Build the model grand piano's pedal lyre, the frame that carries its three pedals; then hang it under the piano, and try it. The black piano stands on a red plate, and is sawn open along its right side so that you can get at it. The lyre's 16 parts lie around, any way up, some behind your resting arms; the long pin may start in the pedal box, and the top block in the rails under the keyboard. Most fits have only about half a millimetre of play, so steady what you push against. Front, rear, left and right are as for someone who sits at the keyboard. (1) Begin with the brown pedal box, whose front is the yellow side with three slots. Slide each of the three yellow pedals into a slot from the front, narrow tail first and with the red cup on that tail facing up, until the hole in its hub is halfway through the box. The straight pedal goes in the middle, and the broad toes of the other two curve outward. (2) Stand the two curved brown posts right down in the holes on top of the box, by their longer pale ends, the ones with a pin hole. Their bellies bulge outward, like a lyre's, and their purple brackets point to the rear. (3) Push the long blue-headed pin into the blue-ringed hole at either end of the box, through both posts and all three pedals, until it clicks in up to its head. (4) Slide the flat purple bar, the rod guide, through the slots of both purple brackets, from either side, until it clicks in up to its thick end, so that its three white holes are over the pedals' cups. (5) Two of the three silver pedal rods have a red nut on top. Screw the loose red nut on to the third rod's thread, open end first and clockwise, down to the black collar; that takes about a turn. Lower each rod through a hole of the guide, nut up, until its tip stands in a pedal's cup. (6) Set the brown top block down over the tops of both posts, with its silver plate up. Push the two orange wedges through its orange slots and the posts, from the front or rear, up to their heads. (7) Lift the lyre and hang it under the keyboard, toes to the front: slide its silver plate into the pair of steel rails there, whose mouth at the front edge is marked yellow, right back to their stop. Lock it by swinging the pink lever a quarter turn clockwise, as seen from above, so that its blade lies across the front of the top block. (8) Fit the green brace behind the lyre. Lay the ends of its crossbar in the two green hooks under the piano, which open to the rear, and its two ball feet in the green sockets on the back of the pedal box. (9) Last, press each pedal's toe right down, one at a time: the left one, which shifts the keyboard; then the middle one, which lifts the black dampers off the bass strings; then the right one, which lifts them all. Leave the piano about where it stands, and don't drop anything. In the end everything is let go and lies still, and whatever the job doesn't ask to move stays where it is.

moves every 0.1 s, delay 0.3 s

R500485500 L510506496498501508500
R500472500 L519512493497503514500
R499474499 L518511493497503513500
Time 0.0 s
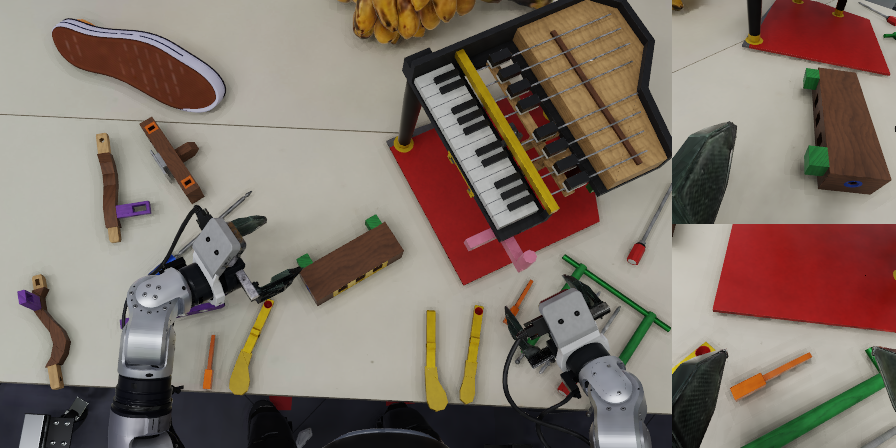C572 R570719294472556578588482545083e584698215 L489710308581530550555486418082e450701241

R499487498 L516511493497503514500
R500497498 L515511493497502514500
R500498500 L516511493497502514500
R500498500 L510508495498501509500
R500498500 L509507496498501508500
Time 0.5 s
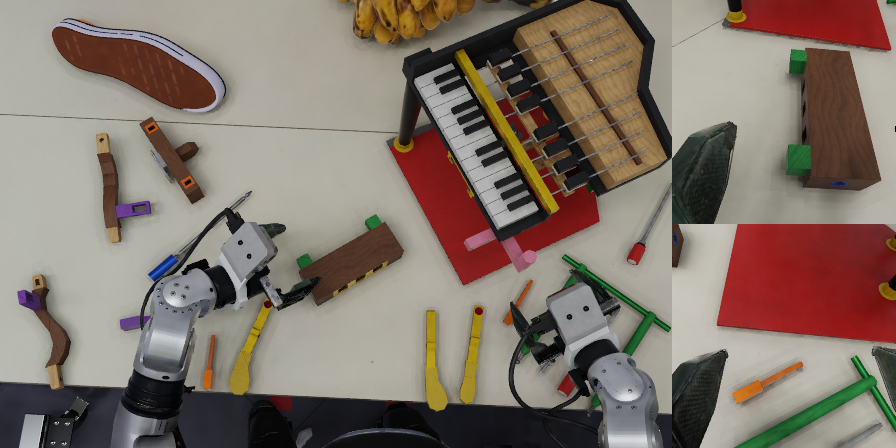C572 R570712294472556578588482544083e586697217 L495713305577545545554491416082e450700242

L508506497498501508500
L508506497499501508500
L507506497499501506500
L507505498499501506500
L507504498499501506500
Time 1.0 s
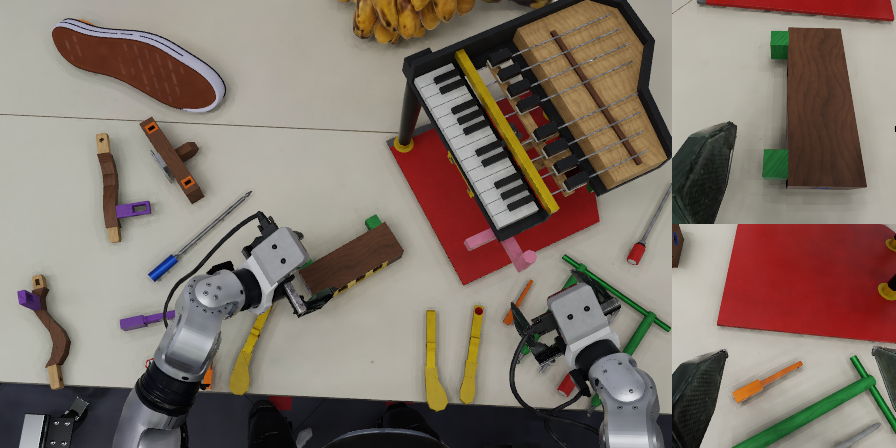C572 R570712294472556578588482544083e586697217 L501717303571557541552497415082e451699246

L506505498499501506500
L504504498499500504500
Re503495499 L502502500
Re503496499
hold
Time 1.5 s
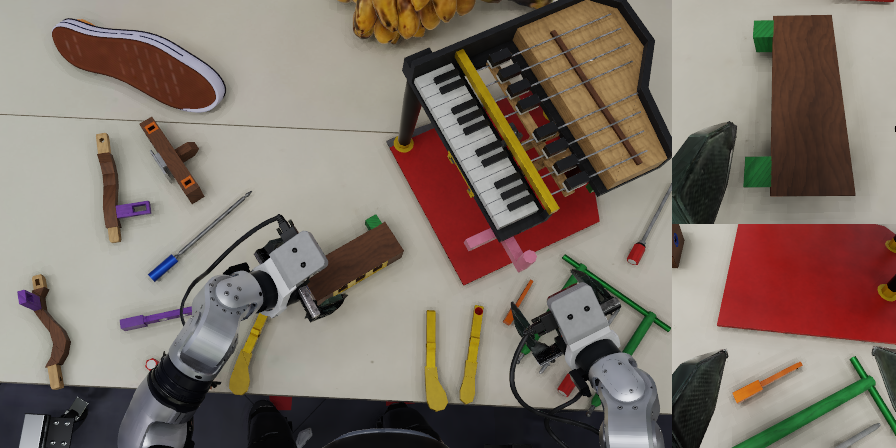C572 R570711294472556578588481544083e586697217 L504719302567563539551499414082e453699248

L500499502
L500499502
hold
hold
hold
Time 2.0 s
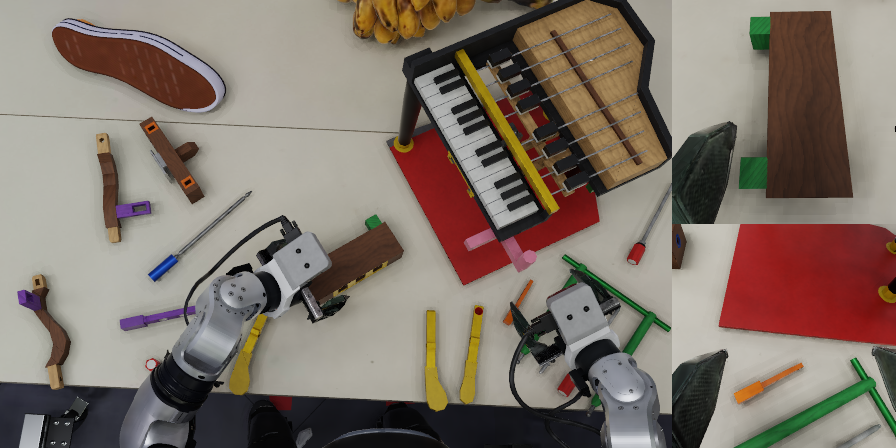C572 R570711294472556578587481545083e587696217 L504719302567564539551499414082e453699249

hold
L504507503
L507513505
L508516506
L506514505
L504509503
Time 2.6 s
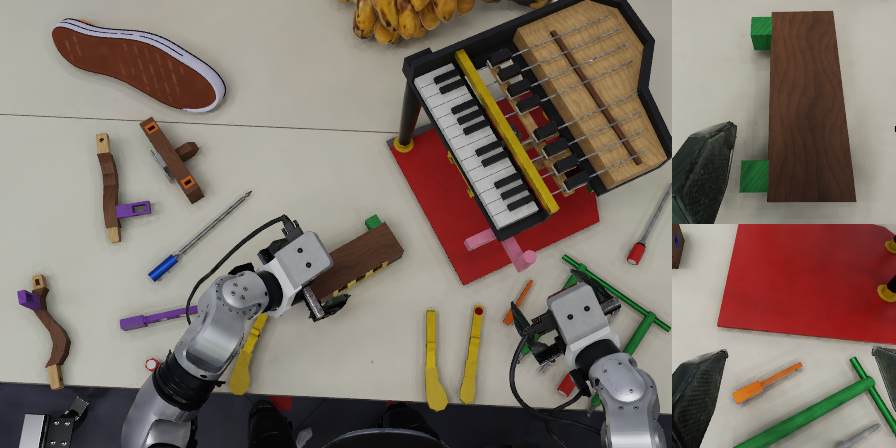C572 R570711294472556578588481544083e587696217 L505720302566564539551499414082e454699249

L503508502
L503508502
L504508502
L504508502
L504508502
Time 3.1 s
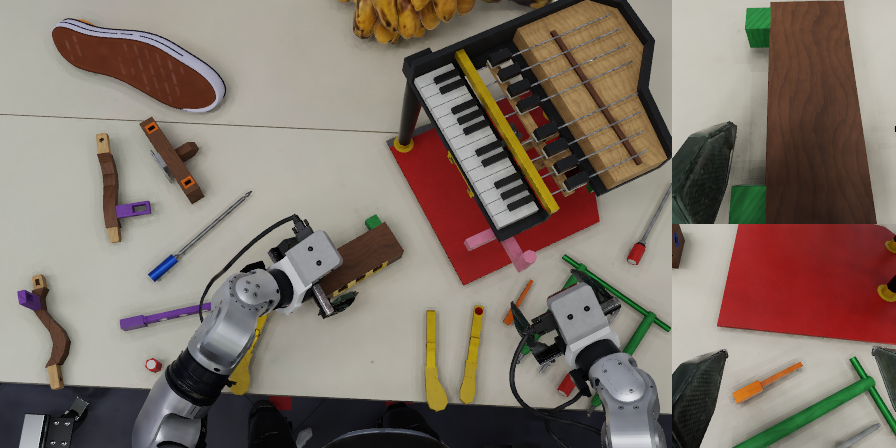C572 R570711294472556578588481545083e587696217 L507725304566564539551500414082e456701249

L503508502
L502504501
L501502500
L501500499500500500460
L501500500500500500460
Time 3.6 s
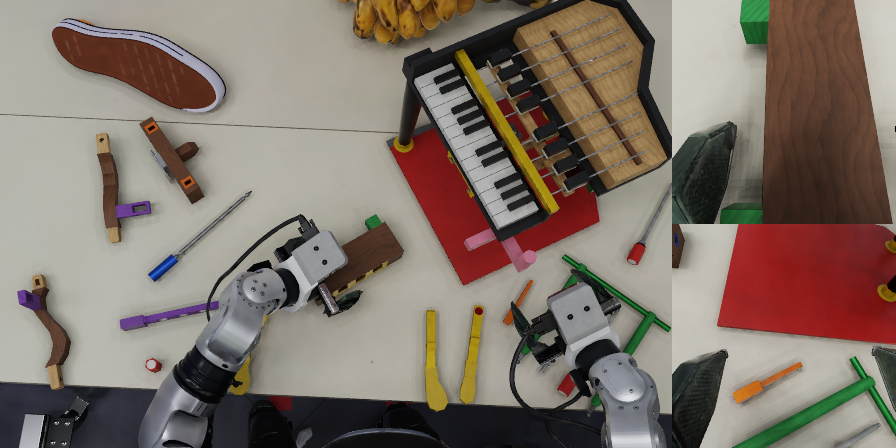C572 R570711294472556578588481545083e587696217 L508728305566564539551500414082e457701249

L501501499500500500460
L501500499500500500460
L501500499500500500460
L501500499500500500460
hold
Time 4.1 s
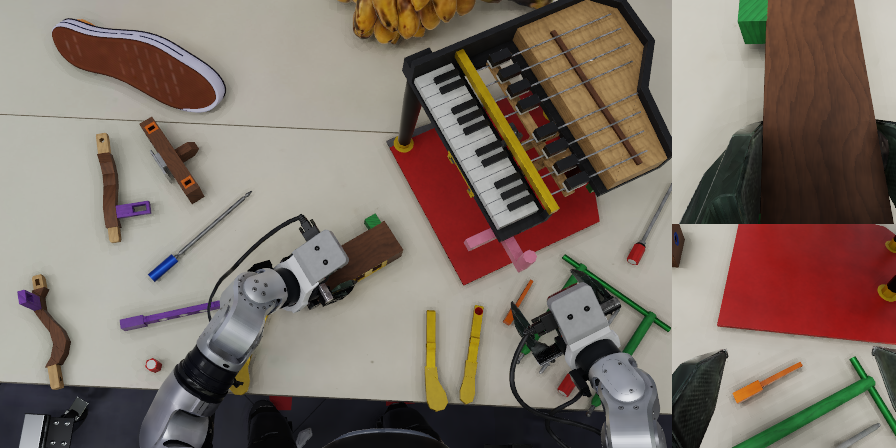C572 R570711294472556578588481545083e587696217 L509728305566564540551500414050e458702249

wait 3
R490497498499499508500 L500485499
R479494495498497516500 L500470499
R482494496499497514500 L500473500
R480493495499496514494 L494473493499499491490
R476492494498496516494 L486473484496498485490
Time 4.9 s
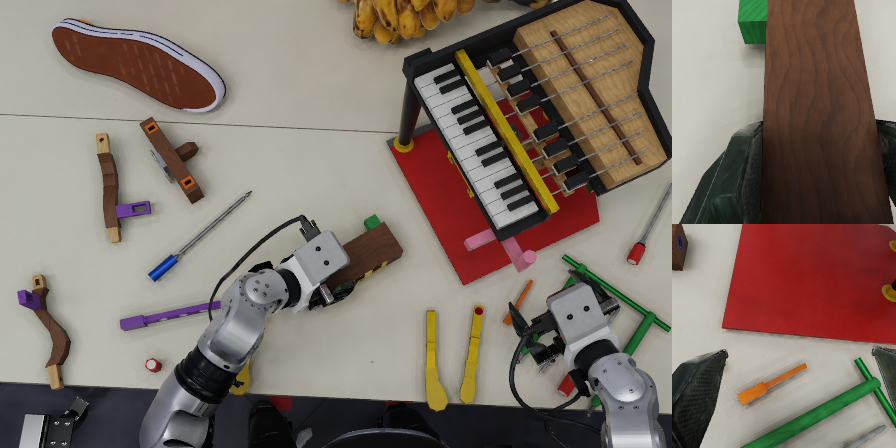C572 R568711293468554577589489545083e586697217 L508725305564565540552500415050e457701249

R480494495498497514500 L488474488497498486490
R478494494498496515500 L494476489497499484490
R475493493498496518500 L496479489496498481490
R469490493498495522500 L496480486495498478490
R468490492498494523500 L497478487496498477490
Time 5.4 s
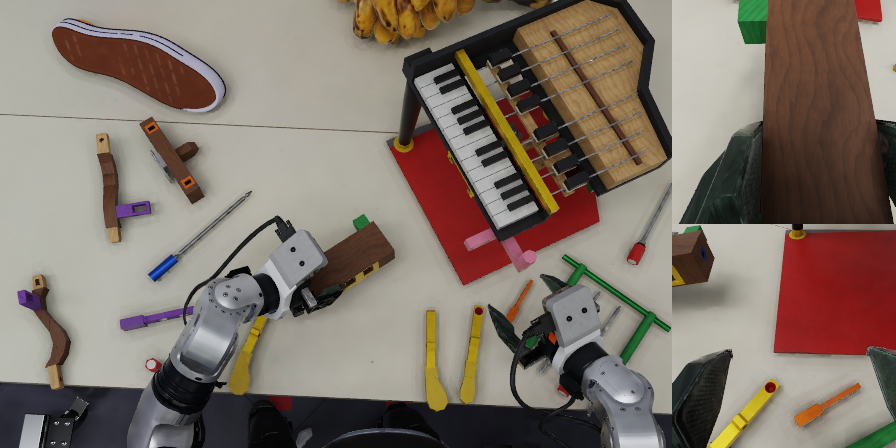C572 R560708292454548575587509548077e582701219 L505716300573557538553488416050e454701246

R468490492497494522500e488510500 L497479488496498477490
R468490491497494523500e487509499 L498479488496498477490
R467490492497494523500 L499481488495498477490
R466490492497494524500 L499482488495498477490
R466490491497494523500 L499483487495498477490
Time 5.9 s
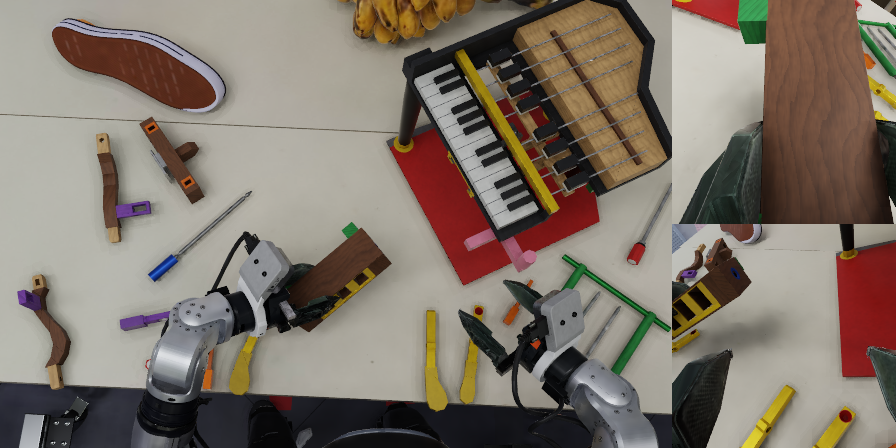C572 R547704289436531570576538553077e576706220 L503710294586535538550462422050e455705238

R466490490497493523500 L499484487494498477490
R466490491498493523500e479508494 L499484487494498476490
R466490491498493523500 L500484487495499476490
R466488491498493524500 L500485487495499476490
R466487491498493524500 L500486486495499477490
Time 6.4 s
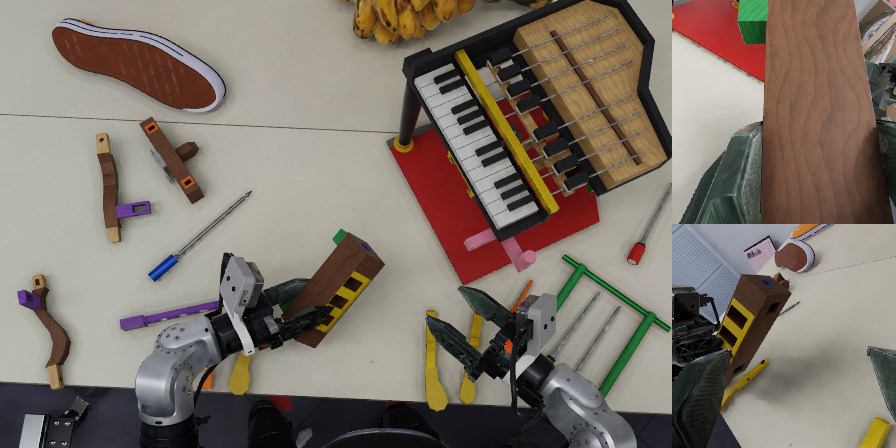C572 R534701286425509565555563555077e567711219 L502705289591509541538440430050e459710231

R466487490498493524500 L500486486494499477490
R468488490499493522500 L501487487495500479490
R476491492500495516500 L501489490497500484490
R479492493500495513500 L501491491498500486490
R485493494500496508500e495500497 L502492493499501491490e505501495
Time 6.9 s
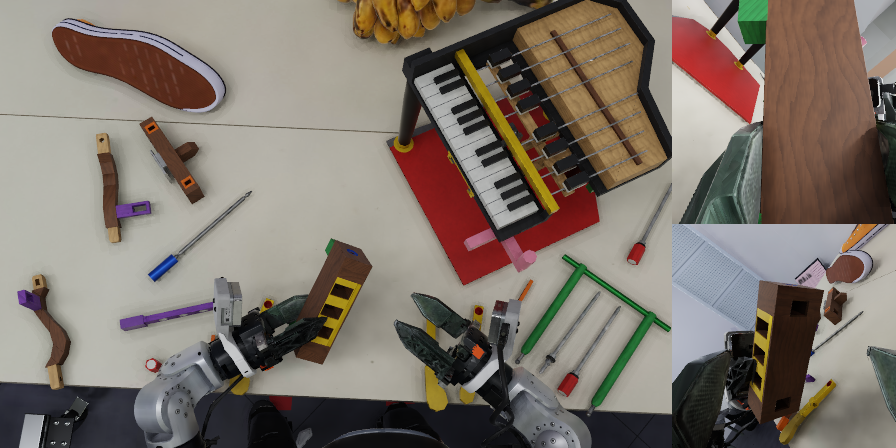C572 R523697284422487561530578555077e558713216 L501701285588487546521425437050e465713225

R484492494500496508500 L502492493499502491490
R488492495501496506500e500499497 L502494495500502493490e503501497
R487491495501496509500 L502494494499501492490
R489493495501497507500e500499498 L502495495499502494490e503501497
R488492495501497508500 L502494494499502493490
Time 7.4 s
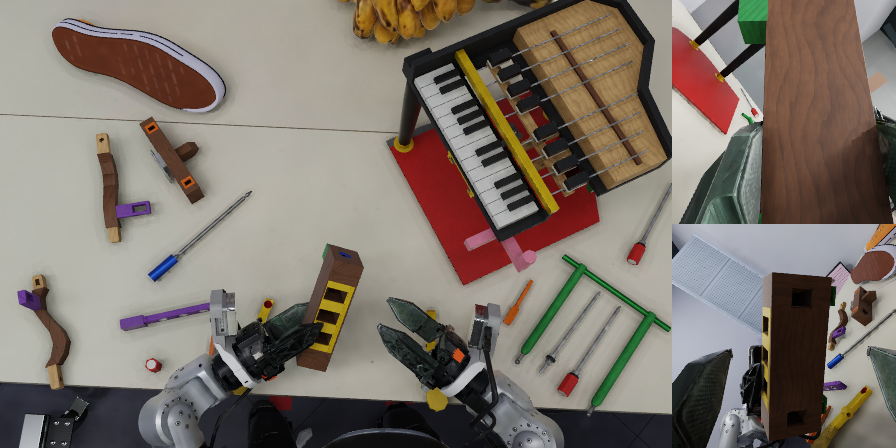C572 R518696283423478560518582554077e553714214 L501699283584476548512421440050e469714221

R487491495501496508500 L503494494499502493490
R489491495501496507500 L503494494500501493490
R491493495501497505500 L503493493499501490490
R493493495501497503500 L502492491498500486490
R494494496501498503500 L502490490497500483490
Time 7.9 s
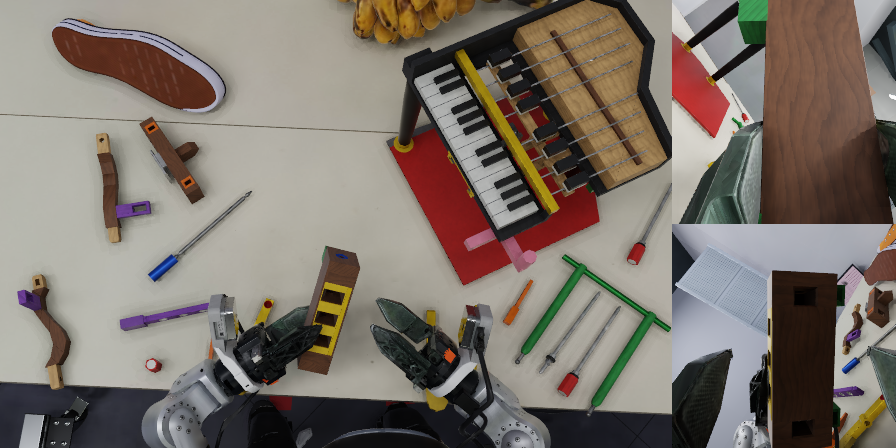C572 R515695282424472559511584554077e552713213 L501698282582471550506418443050e471714220

R494494496501498503500 L502492492498501488490
R494494496501498503500 L503494495500502493490
R495494496502498502500 L502496496501502497490
R497496497 L502496496501502497490
R499497499 L502496496501502497490
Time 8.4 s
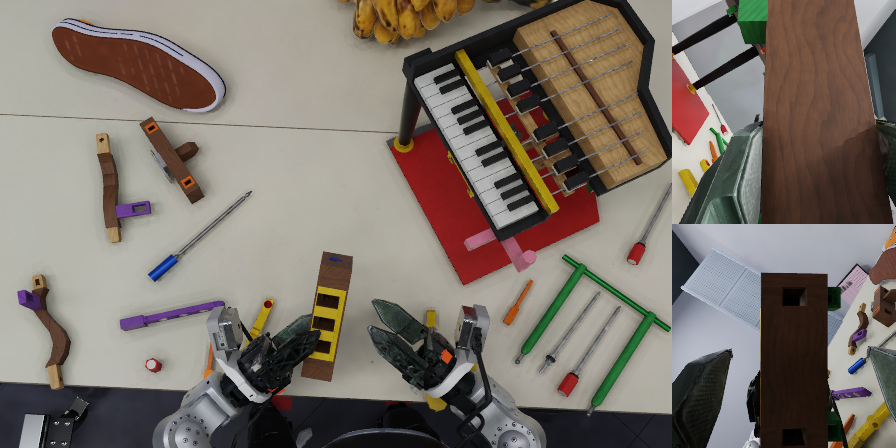C572 R514695282424471558509584553077e552713213 L501697280576463553496416446050e475715217

L503496496501502497490
L502496497501502498490
L502497498
L501498499
hold
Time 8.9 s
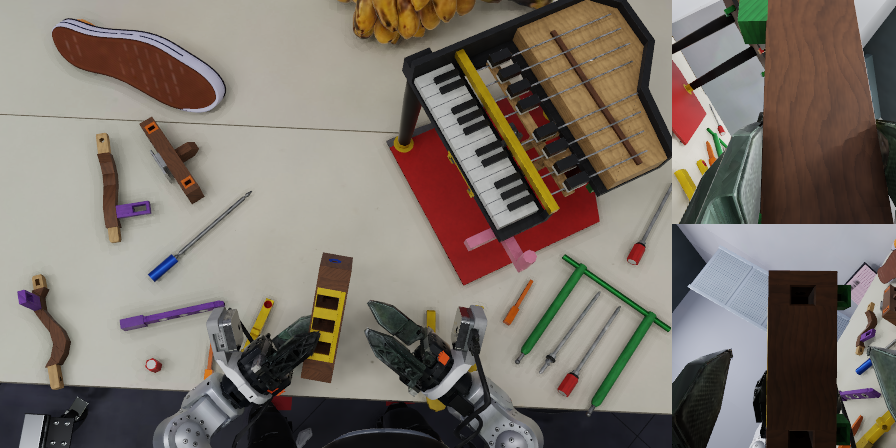C572 R513694281424469557507583555077e551713213 L501696280576461552494416446050e475715217

hold
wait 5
Re504500499 Le500500500
Re507499499 Le500500500
R492497505499499501500
R486496509
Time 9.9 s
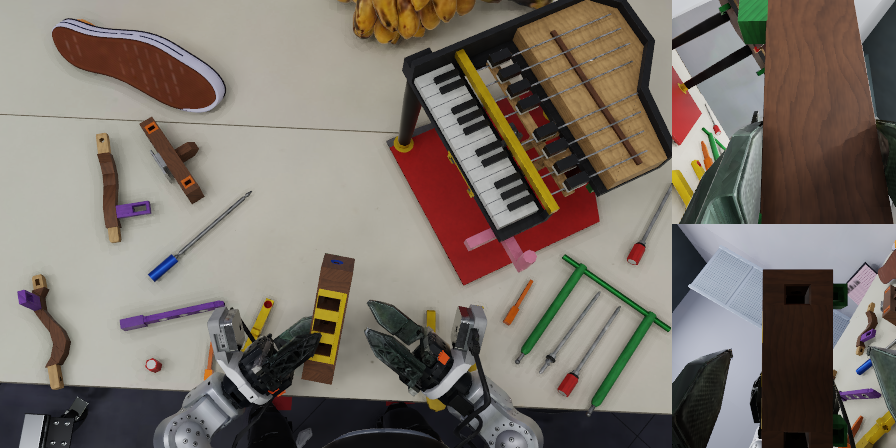C572 R513694281424469557507583555077e551713214 L501696279576460551493416446050e475715217

R489498507e497502508 Le500500500
R490500506
R494501504e503501503 Le500500500
R492499505499500501500
R494500504
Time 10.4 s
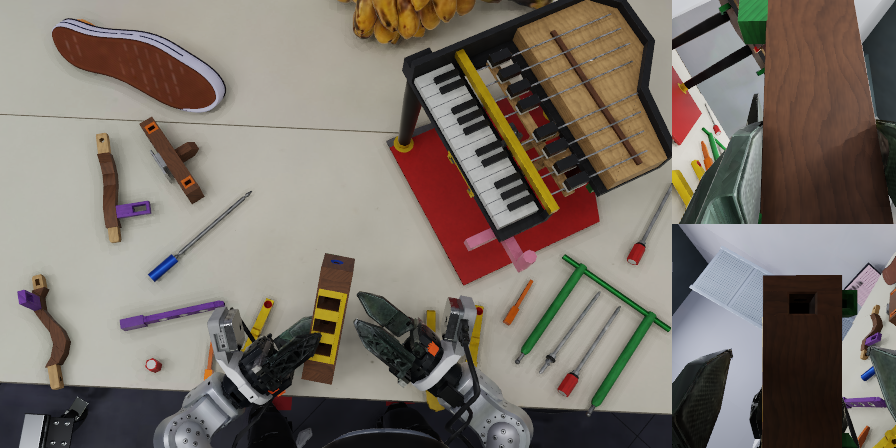C572 R510692284423469556506583555077e551714216 L501696279576460551493416446050e475715217

R493498505
R495501503e503501504 Le500500500
R495500504
R494500503
R496499503e502500504 Le500500500
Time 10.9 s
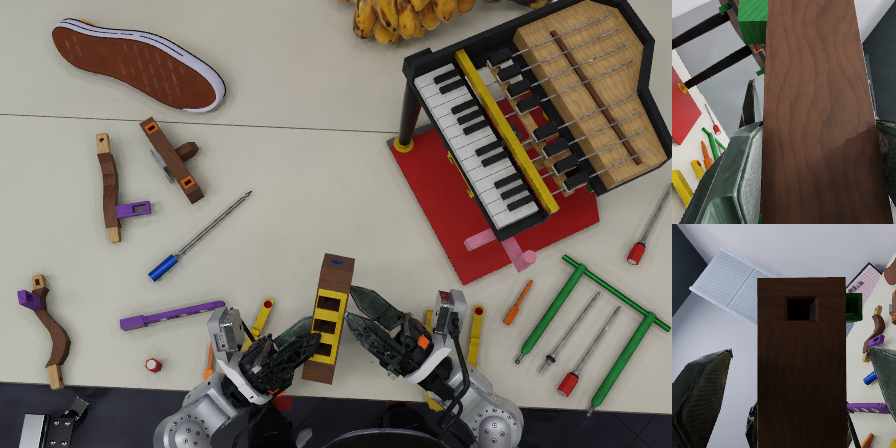C572 R507691285424468556505584555077e551714218 L501696279576460551493416446050e475715217

R496500503
R494499504
R493499504
R495500503
R498502502
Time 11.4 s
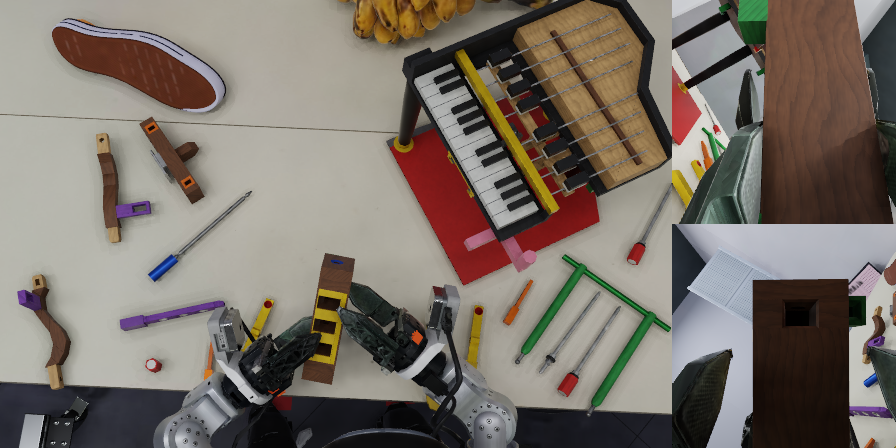C572 R505690287424468556506584554077e551714219 L501696279576460551493416446050e475715217

R499502501
R499502501500500500460
R499502501500500500460
R499502501500500499460
R499501500500500499460
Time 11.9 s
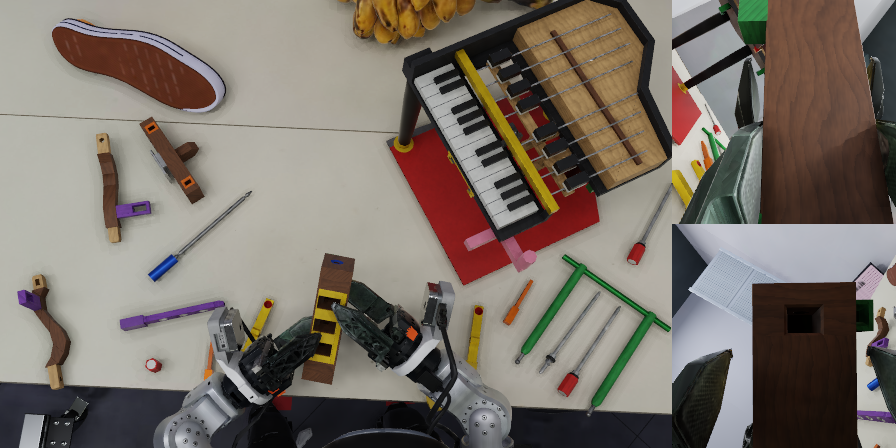C572 R504690287424468556505584554064e550715220 L501696279576460551493416446050e475715217

R499501500500500499460
R499501500500500499460
hold
hold
hold
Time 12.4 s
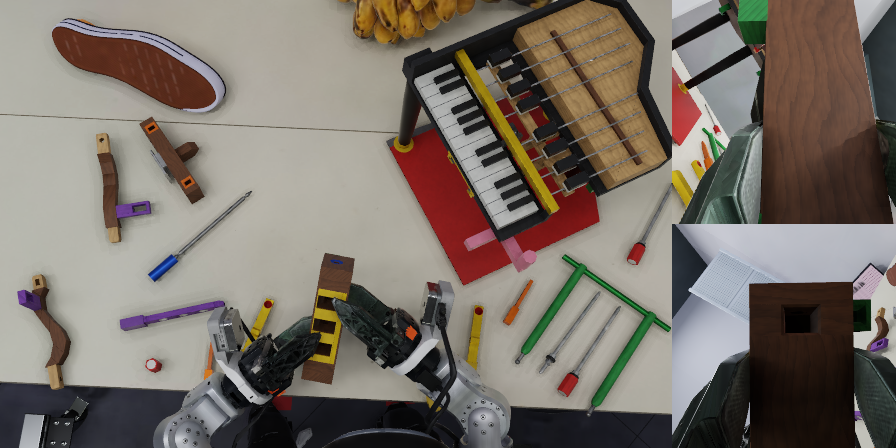C572 R504690288424468556505584554051e550715220 L501696279576460551493416445050e475715217

hold
L500500500500500500516
L500501500500500500516
L500500500500500500513
R502496500
R502496500
R502496500
